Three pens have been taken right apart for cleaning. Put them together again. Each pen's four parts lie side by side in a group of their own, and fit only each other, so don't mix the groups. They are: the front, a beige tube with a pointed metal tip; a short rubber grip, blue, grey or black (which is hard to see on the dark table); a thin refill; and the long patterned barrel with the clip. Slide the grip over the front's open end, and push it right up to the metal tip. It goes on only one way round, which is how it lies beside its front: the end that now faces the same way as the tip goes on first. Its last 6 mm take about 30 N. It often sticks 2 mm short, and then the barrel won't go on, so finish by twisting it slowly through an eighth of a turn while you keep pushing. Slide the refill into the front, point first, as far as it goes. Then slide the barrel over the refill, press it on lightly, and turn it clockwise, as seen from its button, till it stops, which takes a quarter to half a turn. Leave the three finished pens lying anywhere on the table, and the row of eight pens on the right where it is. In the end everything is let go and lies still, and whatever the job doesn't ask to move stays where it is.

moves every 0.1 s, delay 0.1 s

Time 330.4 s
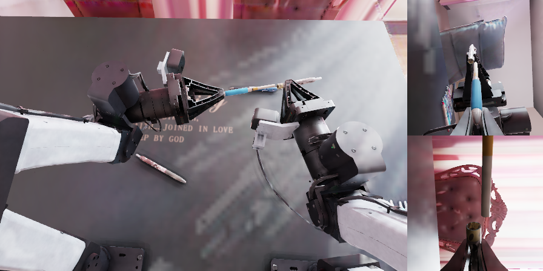C565 R540597323480503598499400503009 L508596316598501518503401488009

R500496501
R500498502
hold
hold
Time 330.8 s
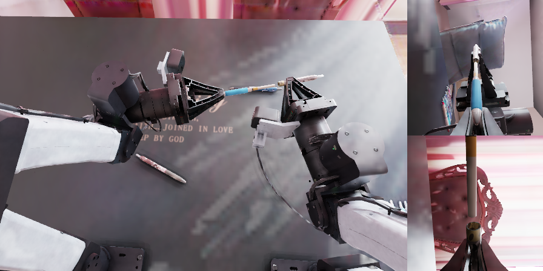C565 R540595323480501598499400501009 L508596316598501518503401488009

hold
R500503500
R500503500
R500503500
R500503500
R500503500
R500503500
R497503499
R495504497500500501491
R495504496
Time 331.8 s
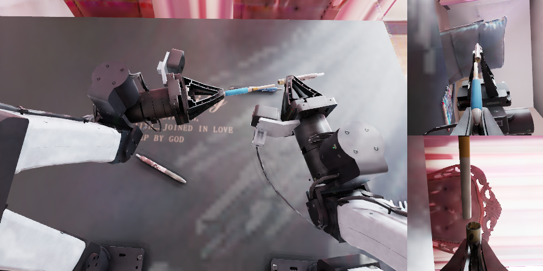C565 R540595323480500598499400500009 L508596316598501518503401488009

R498503497
R501501497
R501502497
R500502497
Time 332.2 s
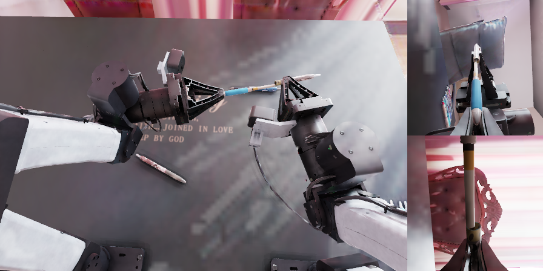C565 R538595323480501598499400501009 L508596316598501518503401488009

R500502497
R500502497
R501502498
hold
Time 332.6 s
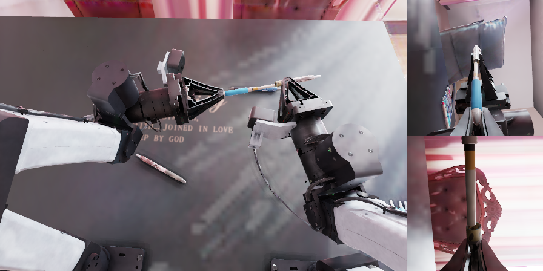C565 R538596323480500598500400500009 L508596316598501518503401488009

hold
hold
hold
hold
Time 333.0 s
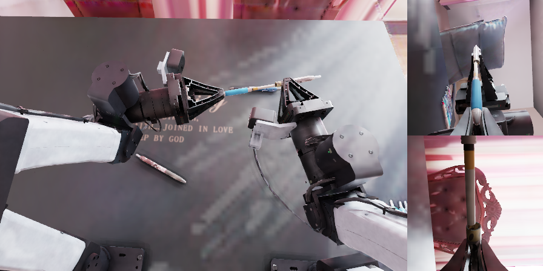C565 R538595322480500598500400500009 L508596316598501518503401488009

hold
R500501499
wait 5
R499499499
R497499499
R496500499
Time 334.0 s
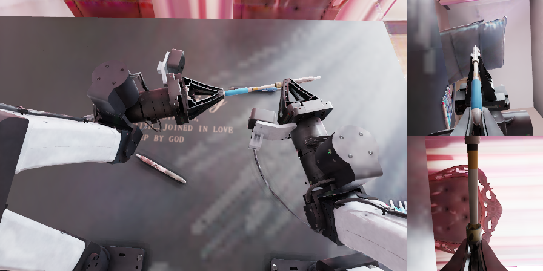C565 R538596322480500598500400500009 L508596316598501518503401488009

R495500499
R496499499
R494499499
R492500499
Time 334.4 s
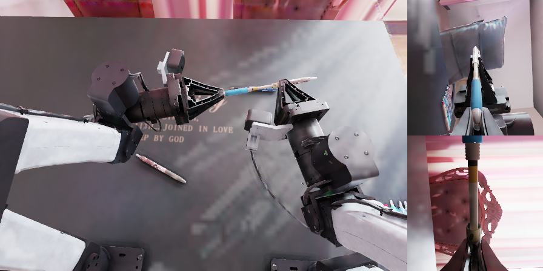C565 R536596322479500598500400500009 L508596316598501518503401488009

R489499498
R488499498
R488499498500503500491
R489499499500504500491
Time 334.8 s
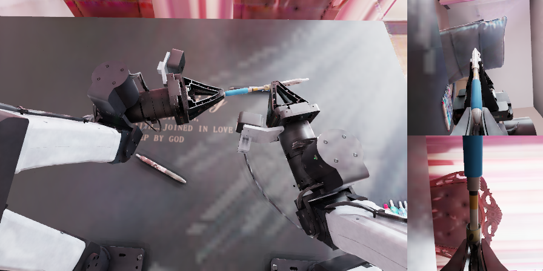C565 R532596321479500598500400500009 L508596316598501518503401488009

R492499500500504500491
R494499501500503500491
R494499502
R491498502
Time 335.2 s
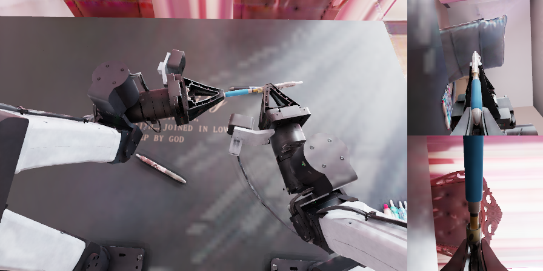C565 R529596320481501598500400501009 L508596316598501517503401488009

R492498502
R493498502
R492498502
R492498502
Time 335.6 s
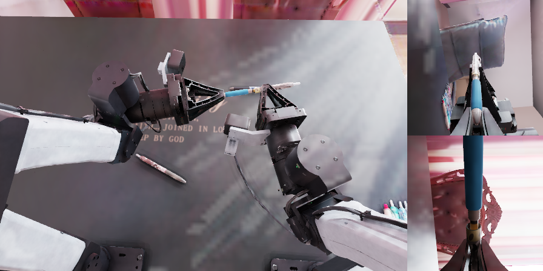C565 R528596319483501598500400501009 L508596316598501517504401488009

R493498502
R496498502
R497498503
R497498503
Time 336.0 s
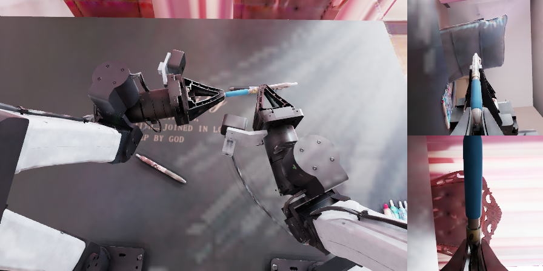C565 R526596319482501598500400501009 L508596316598501517504401488009

R497498503
R497498502
R498499501
hold
hold
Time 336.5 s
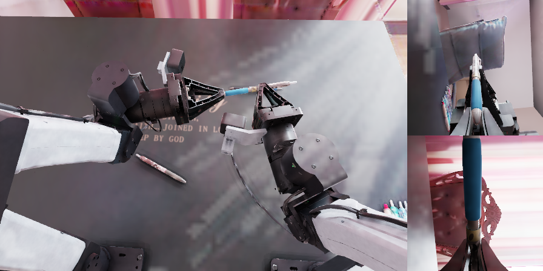C565 R526596320482500598500400500009 L508595316598501518503401487009

hold
R495500500500499500491
R492500499500497500491
R490500498500496500491
R487500497500494500491
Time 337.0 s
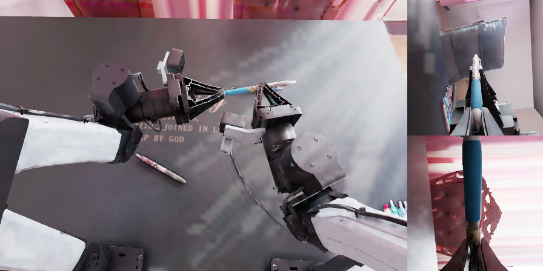C565 R526596320483500598500400500009 L508595317598501519503401487009

R484500496500493500491
R483499496500492500491
R483500496500492500491
R483500496500492500491
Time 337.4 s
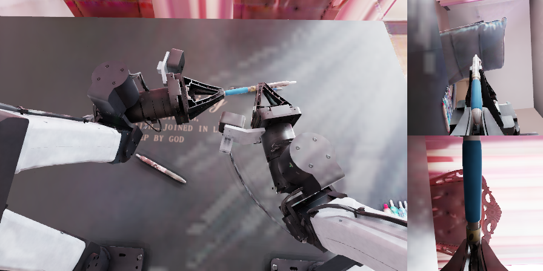C565 R526596320483500599500400500009 L508595317598501519503401487009

R483500496500492500491 L500501499506501501492
R483500496500492500491 L500501499513501502492
R484500496500492500491 L501501499522501504492
R484500496500492500491 L501501499529501505492
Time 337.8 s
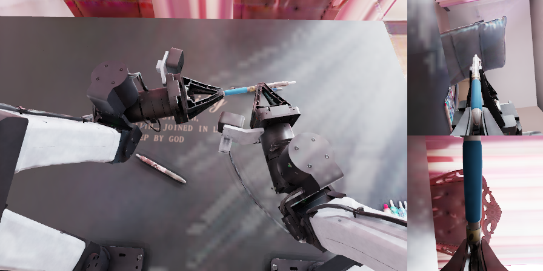C565 R525596320483500599500400500009 L507595317598501519504402482009

R486500496500492500491 L502501499533500506492
R487500497500493500491 L502501499535500506492
R488500497500493500491 L502501500536500506492
R489500498500493501491 L502501500536500506492
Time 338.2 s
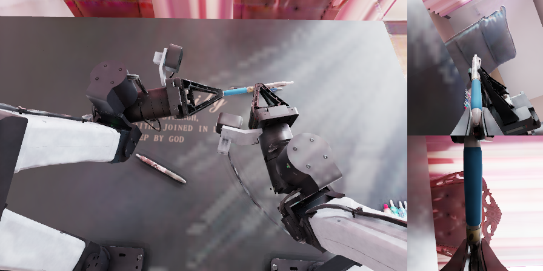C565 R524596320482500598500400501009 L507595316598501518509412454009

R490500498500494501491 L502501500536500507492
R491500498500494501491 L502502500537500507492
R492500498500495500491 L502502500537500507492
R493500498500495500491 L502502500536500507492
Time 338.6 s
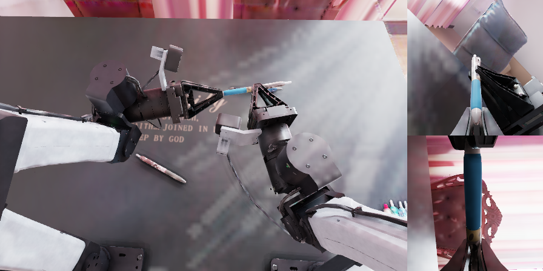C565 R523596320481501598501400501009 L507595316598501518514433427009

R493500499500495500491 L503502500536500507492
R493500499500495500491 L503502500536500506492
R493500499500495500491 L503502500536499506492
R493500499501496500491 L503502500537499507492
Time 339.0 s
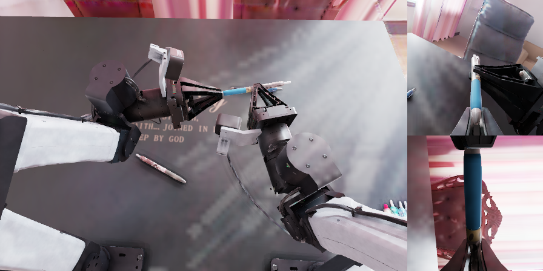C565 R523596320480501598501400501009 L507595316598500517516462409009

R493500499500496500491 L503502500537499507492
R494500499500496500491 L503502500537499507492
R494500498500496500491 L503502500537499507492
R494500498500496500491 L504502500537499507492
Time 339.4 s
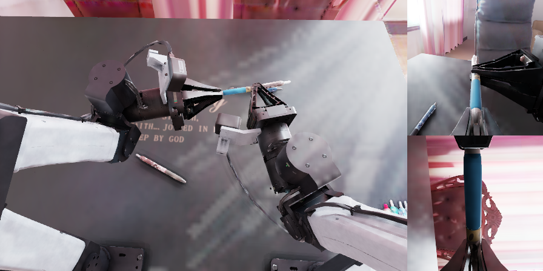C565 R523596320480500598501400501009 L507595316598500517517497402009

R494500498500496500491 L503502500537499507492
R494500498500495500491 L503502500537499507492
R494500498500495500491 L503503500538499507492
R494500498500495499491 L503503500538499507492
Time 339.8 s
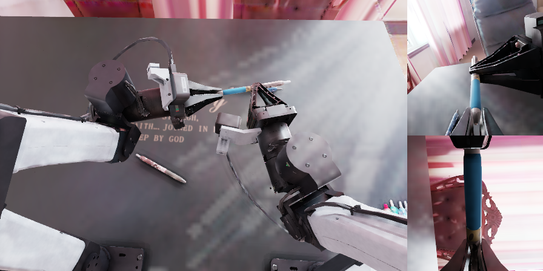C565 R523596320480500598501400500009 L507595316599500517517525405009

R494500498500495499491 L503503501529499505492
R494501498500496499491 L503503501520499504492
R494501498500496499491 L503503501513499503492
R494501498500496499491 L503503501509499502492
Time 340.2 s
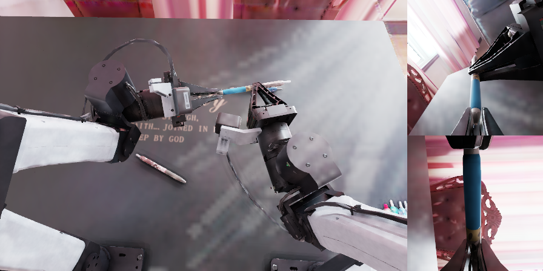C565 R523595320480500598501400500009 L507595316599500517515550415009

R494501498500496499491 L503503501507499502492
R494501498500496499491 L503503501506499501492
R494501498500496499491 L503503501505499501492
R494501498500496499491 L503503501505499501492
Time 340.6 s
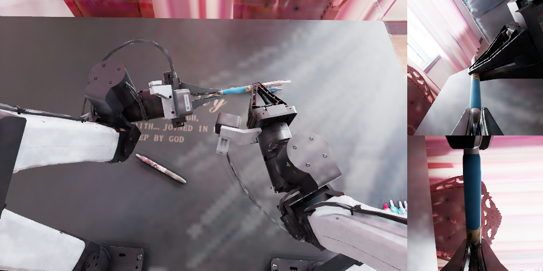C565 R523595320480500598501400500009 L507595316599500517514552416009

R494501498500496499491 L503503501505499501492
R494501498500496499491 L503503501505499501492
R494501498500496500491 L503503501505499501492
R494501498500496500491 L503503501504499501492
R494501498500496499491 L503503501504499501492
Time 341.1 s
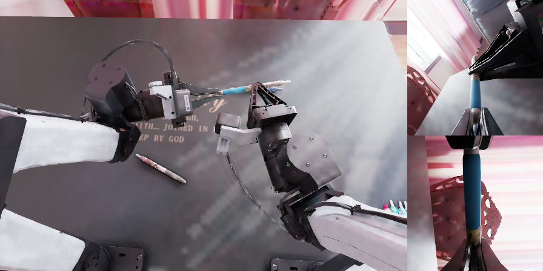C565 R523595320480500598501400500009 L507595316599500517514553416009

R494501498500496499491 L503503501517499503492
R494501499500496499491 L503503501531499506492
R494501499500496499491 L503503501543499508492
R494501499500496499491 L503503501549499509492
